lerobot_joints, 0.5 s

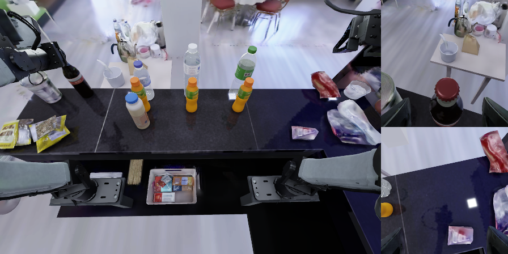R joints -25 74 95 -78 -7 -11, 269 -411 323, 54 -11 -83, -20 -98 0, 70. L joints 19 74 50 -6 1 0, 383 440 220, 83 28 -49, 32 -95 0, 62. Camera -88 0 554, 51 -2 -86, -2 -100 2
{"right_j1.pos": -25.2, "right_j2.pos": 74.2, "right_j3.pos": 94.9, "right_j4.pos": -77.8, "right_j5.pos": -7.3, "right_j6.pos": -11.3, "right_grip.pos": 72, "left_j1.pos": 19.1, "left_j2.pos": 73.5, "left_j3.pos": 49.8, "left_j4.pos": -5.6, "left_j5.pos": 0.6, "left_j6.pos": 0.0, "left_grip.pos": 63}

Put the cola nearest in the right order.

{"right_j1.pos": -25.2, "right_j2.pos": 74.2, "right_j3.pos": 94.9, "right_j4.pos": -77.8, "right_j5.pos": -7.3, "right_j6.pos": -11.3, "right_grip.pos": 71, "left_j1.pos": 18.7, "left_j2.pos": 84.2, "left_j3.pos": 49.9, "left_j4.pos": 3.7, "left_j5.pos": -0.4, "left_j6.pos": -0.2, "left_grip.pos": 64}
